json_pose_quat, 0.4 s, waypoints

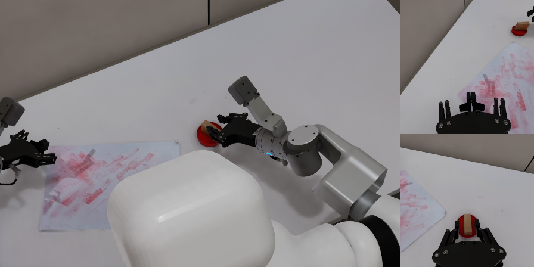R 487 -221 71, 78 37 -51, 42 -91 -1, 29. L 590 137 76, 35 -75 -57, -91 -42 0, 0. Camera -239 123 1283, 50 -21 -84, -41 -91 -1
{"right": {"position": [0.487, -0.221, 0.071], "rotation": [0.112, -0.849, -0.187, -0.482], "gripper": 0.029}, "left": {"position": [0.590, 0.137, 0.076], "rotation": [0.249, 0.747, -0.477, 0.391], "gripper": 0.000}}

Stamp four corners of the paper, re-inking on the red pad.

{"right": {"position": [0.470, -0.231, 0.104], "rotation": [0.109, -0.844, -0.190, -0.489], "gripper": 0.030}, "left": {"position": [0.591, 0.138, 0.077]}}
